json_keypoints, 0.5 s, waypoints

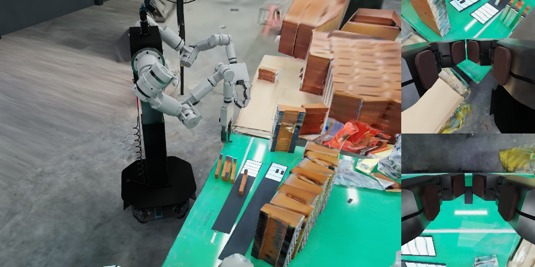R 436 -204 25, 1 -1 -100, 52 85 0, 18. L 564 -105 198, 10 -66 -75, -97 -22 6, 13. Base. Camera -35 -1945 1313, 14 81 -56, 98 -18 0
{"right": {"points": [434.6, -202.9, 145.5, 425.7, -219.9, 25.5, 445.7, -187.4, 25.5]}, "left": {"points": [551.2, -26.0, 287.8, 547.8, -108.4, 199.1, 579.5, -101.3, 197.2]}, "base": [0.0, 0.0, 0.000]}

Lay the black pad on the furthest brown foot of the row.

{"right": {"points": [436.9, -203.4, 147.5, 428.2, -220.5, 27.5, 448.3, -187.8, 27.5]}, "left": {"points": [551.2, -26.0, 287.9, 548.0, -108.4, 199.2, 579.4, -101.4, 197.4]}, "base": [0.0, 0.0, -0.009]}
